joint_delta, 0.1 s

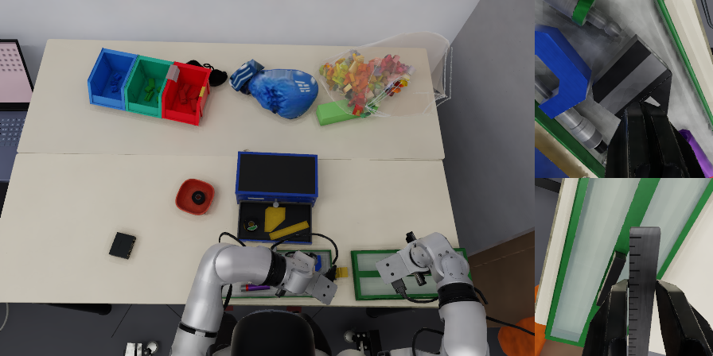R joints -108 -99 118 6 11 -25 67, 233 -299 108, 2 0 -100, 91 42 2, 16. L joints -113 7 -100 0 -63 57 -34, 199 -55 38, 0 0 -100, -88 47 0, 0. Camera 63 20 1018, 37 0 -93, 3 -100 2

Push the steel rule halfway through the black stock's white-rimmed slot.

R500500500500500500500484 L512495493499509494516500
